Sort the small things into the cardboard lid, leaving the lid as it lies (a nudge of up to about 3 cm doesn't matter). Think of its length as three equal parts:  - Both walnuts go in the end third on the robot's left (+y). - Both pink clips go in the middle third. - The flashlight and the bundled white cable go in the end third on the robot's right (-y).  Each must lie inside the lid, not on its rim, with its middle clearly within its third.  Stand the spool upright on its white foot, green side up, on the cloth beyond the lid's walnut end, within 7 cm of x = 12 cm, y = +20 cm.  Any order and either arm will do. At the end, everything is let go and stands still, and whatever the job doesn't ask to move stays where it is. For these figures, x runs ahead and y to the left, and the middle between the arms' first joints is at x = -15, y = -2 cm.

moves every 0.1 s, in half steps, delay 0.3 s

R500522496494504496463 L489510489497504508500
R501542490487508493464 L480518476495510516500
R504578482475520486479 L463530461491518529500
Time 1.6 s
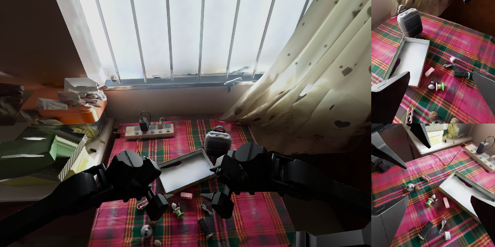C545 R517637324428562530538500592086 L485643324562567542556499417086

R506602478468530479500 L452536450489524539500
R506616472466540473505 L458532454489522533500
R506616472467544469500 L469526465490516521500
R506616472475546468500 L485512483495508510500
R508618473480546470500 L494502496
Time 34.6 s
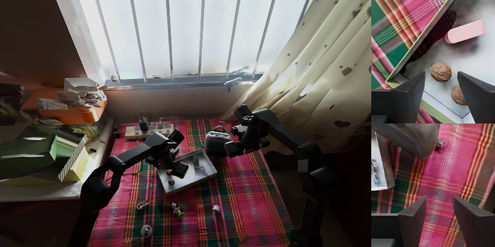C545 R564680381496599513594499533035 L480697369507599514589500454044

L429486394506538497500
L429500394508538495500
L430524398506534495500
L438538402506532497500
L461546436504520498500
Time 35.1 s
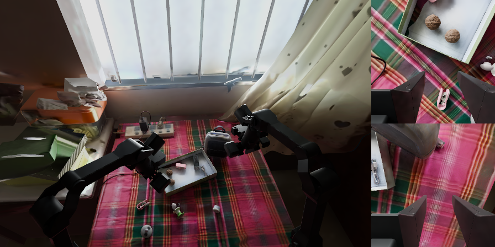C545 R564680381496599513594499533035 L464686347516598515570499429044

L484546471502510498500
L497528492
L500508496
hold
hold
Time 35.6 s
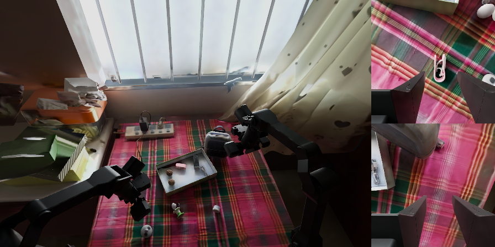C545 R564680381496599513594499533035 L456695333521597515558500419044

hold
L504518502
L506536504
L506546504
L506546504
L506534503
L504526502
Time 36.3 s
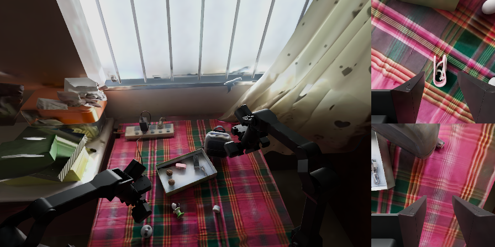C545 R564680381496599513594499533035 L456701334521597515558500419044

L502514502
L500504500
hold
hold
hold
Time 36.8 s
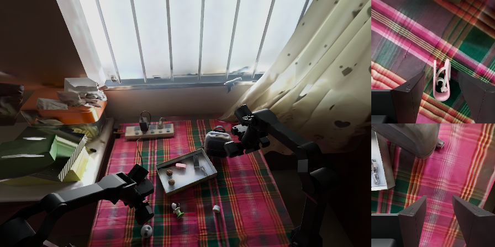C545 R564680381496599513594499533035 L457706334521597515558500418044

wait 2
L500500500500500500465
L500500500500500500465
L500500500502500500479
L500500500500502500493
L500500500500500500493
L502500500500500500493
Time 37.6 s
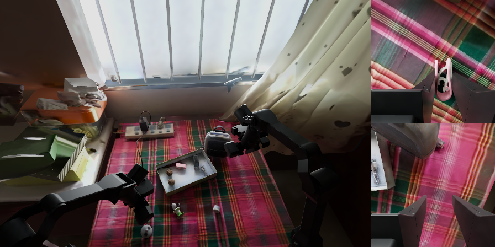C545 R564680381496599513594499533035 L457706334521597515558500418017

L504482502
L507462507500502500490
L538442529502508496490
L566434548503514494490
L591444566504518494490
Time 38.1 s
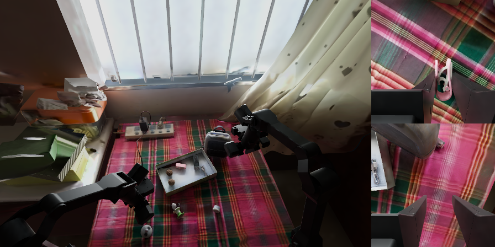C545 R564680381496599513594499533035 L458703335521597515558500418016

L598458573504518494490
L602474575505518492490
L604480577505518490490
L604496575505518492490
L604508575505516492490
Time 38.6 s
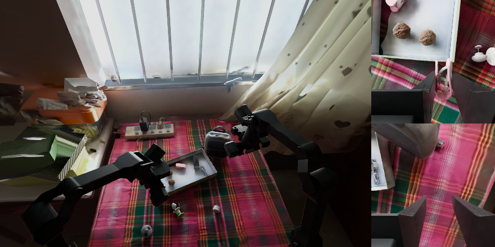C545 R564680381496599513594499533035 L479691350528595514546500411016

L587530562503512494490
L568542550502510496490
L538546529502506498490
L519544516
L508532505
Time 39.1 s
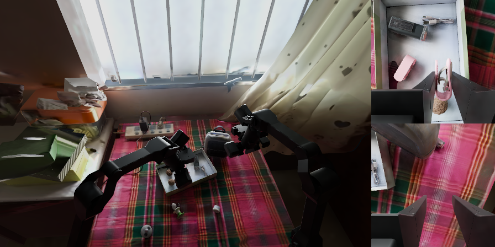C545 R564680381496599513594499533035 L501696366534593513535500406016

L502526502
L502512500
L500506500
hold
hold
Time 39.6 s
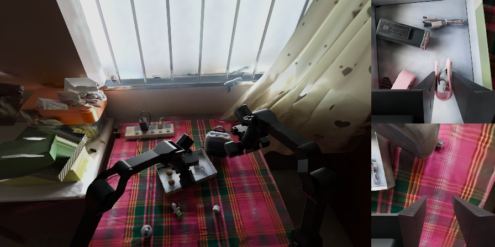C545 R564680381496599513594499533035 L504704368535593513534501406016

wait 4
L500498500500502498519
L500498500500502498519
L496476498500502502516
L491456493
L482428478506516519500
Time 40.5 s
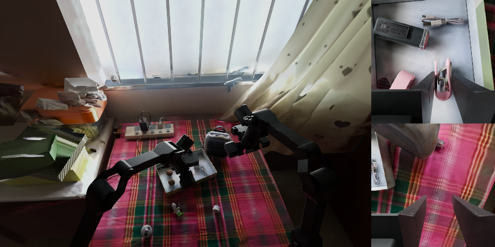C545 R564680381496599513594499533035 L504704368536592513533500406037

L475414464511530533500
L477424442513544541500
L480448426508550543500
L489476421508554543500
L491490419509556541500
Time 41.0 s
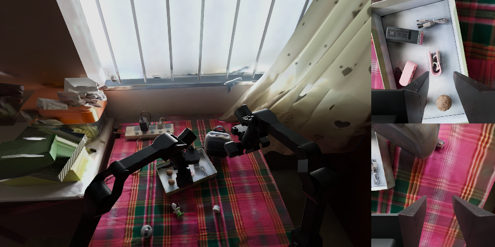C545 R564680381496599513594499533035 L499688362520597513515510402033

L495506421509558539500
L499512422509558539500
L498520424507558539500
L500524424507560537500
L500528426507558535500
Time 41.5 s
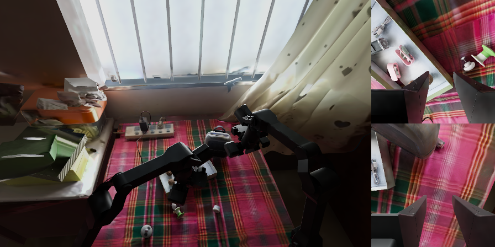C545 R564680381496599513594499533035 L498685342493598517462513408033

L500530426507556533500
L501530442504538520500
L498528458501522510500
L498516482500510504500
L501504494
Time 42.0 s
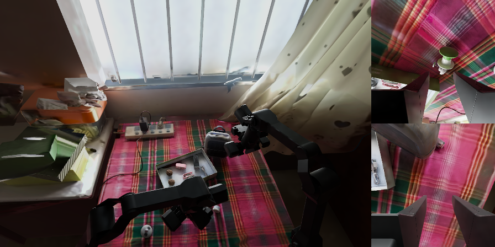C545 R564680381496599513594499533035 L498692323477592530422501437033

hold
hold
hold
hold
hold
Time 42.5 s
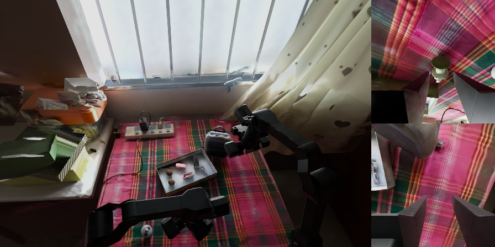C545 R564680381496599513594499533035 L498694321477592531420501440033

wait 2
L496520506500500500525
L491540509500500500525
L489550511500500500512
L493548511
L493536507
L496526506
L498512504
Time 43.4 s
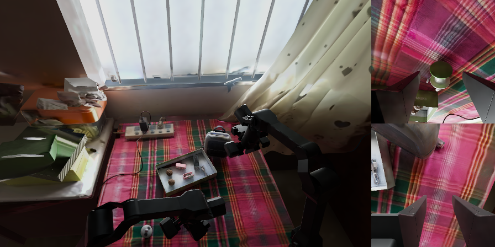C545 R564680381496599513594499533035 L496702323477592531420500440056

L500504502
hold
hold
hold
hold
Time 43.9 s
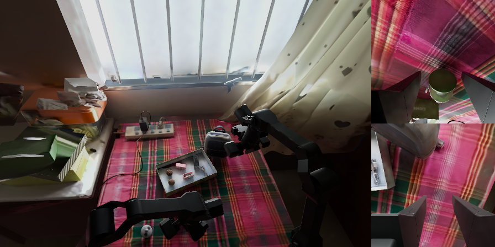C545 R564680381496599513594499533035 L495706324477592531420500440056

L500498500500500500466
L500498500500498500466
L500500500500500500479
L500500500500500500493
L500502500500500500493
L500500500500500500493
L500480496
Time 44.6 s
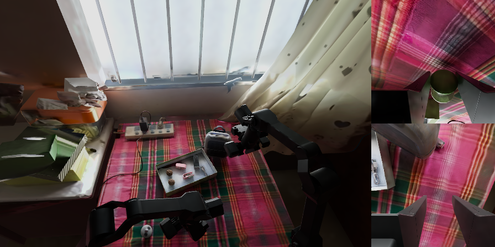C545 R564680381496599513594499533035 L495706324477592531420500440030

L501460494500498498490
L488450501500482480490
L473450508499466462490
L460464519498454452490
L454476524498452452490
L452490524498450454490
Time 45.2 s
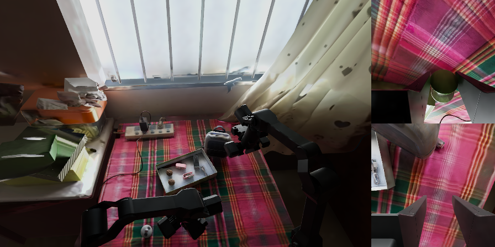C545 R564680381496599513594499533035 L493697324485595529428510431030

L454492526498450452490
L456496526498452450490
L456498526498452450490
L456500526500452450490
L456502526500452450490
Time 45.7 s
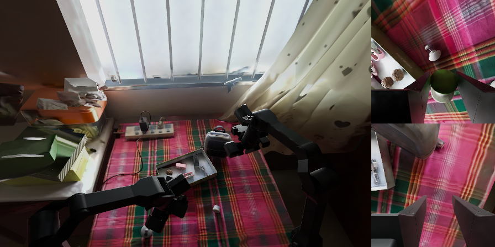C545 R564680381496599513594499533035 L481693330514595528472530409030

L455502528500454448490
L455502528500456448490
L453504528503458446490
L451506530505458446490
L447508532507458446490
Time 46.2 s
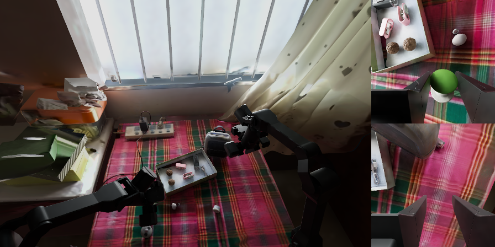C545 R564680381496599513594499533035 L470693337540583539526531408030

L445508533507460446490
L443512533509462447490
L441514535510464449490
L449516528510472459490
L458514523509480469490
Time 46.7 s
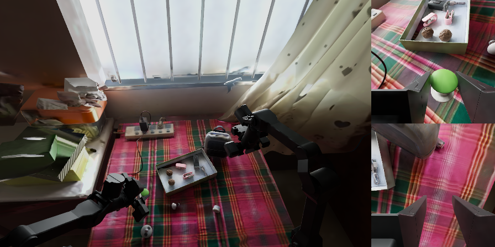C545 R564680381496599513594499533035 L457695346555557561567513427030

L471516516506486482490
L479516510505490490490
L490516505502496496490
L492516501
L498510500
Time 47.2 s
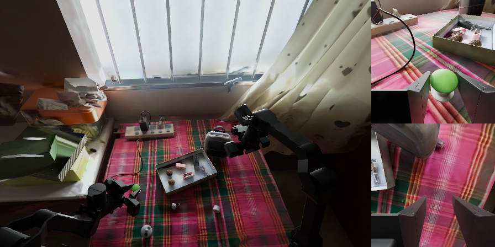C545 R564680381496599513594499533035 L448699351555539574580500441030

L500506500
hold
hold
hold
hold
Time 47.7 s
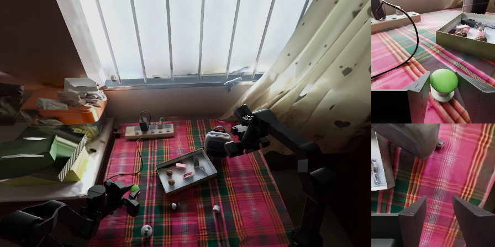C545 R564680381496599513594499533035 L447701352554539574581499441030

L500500500500500500521
L500500500500500500521
L500500500500500500515
hold
hold
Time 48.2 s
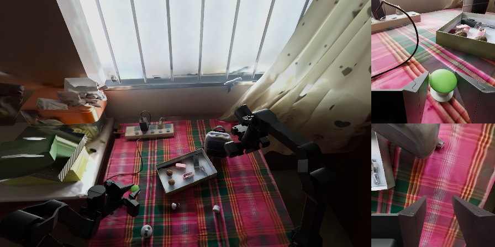C545 R564680381496599513594499533035 L447701352554539574581499441053

hold
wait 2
L500484500
L500470500
L500444500
L500420500
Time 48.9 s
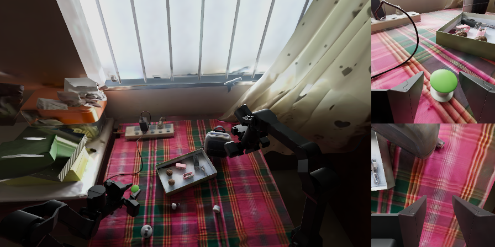C545 R564680381496599513594499533035 L447700352554538575581499441048

L500426500
L500442500
L500470500
L500490500
hold
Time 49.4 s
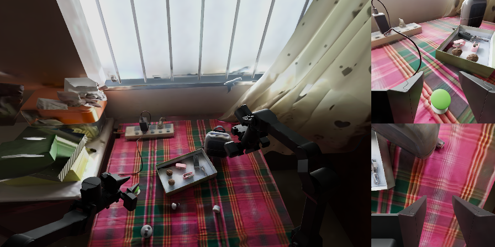C545 R564680381496599513594499533035 L447685352554539574581499441048

hold
hold
hold
hold
hold
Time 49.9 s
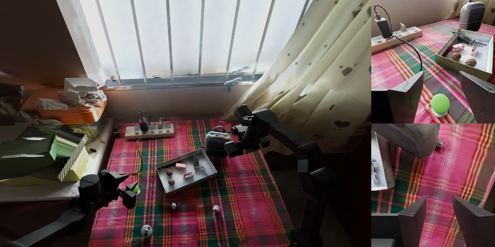C545 R564680381496599513594499533035 L447683352554539575581499441048

hold
hold
hold
hold
hold
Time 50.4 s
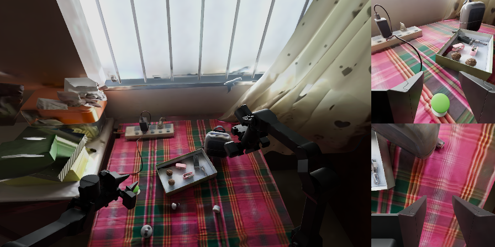C545 R564680381496599513594499533035 L447683352554539574581499441048

hold
hold
hold
hold
hold
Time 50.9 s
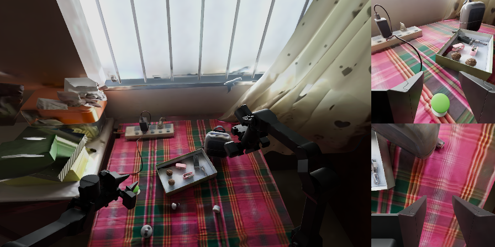C545 R564680381496599513594499533035 L447683352554539574581499441048

done
